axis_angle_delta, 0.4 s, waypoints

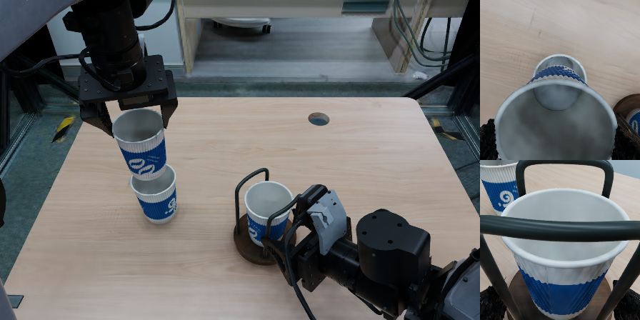R 279 24 67, 68 67 -30, 70 -71 1, 71. L 355 237 213, 16 3 -99, 24 -97 1, 73. Camera -55 86 554, 70 1 -71, 1 -100 0

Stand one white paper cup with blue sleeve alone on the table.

right position: 0.0 0.0 0.0; gripper: 5.5
left position: -9.3 -0.1 0.0; rotation: 0.05 0.61 0.79 2.1; gripper: 6.9
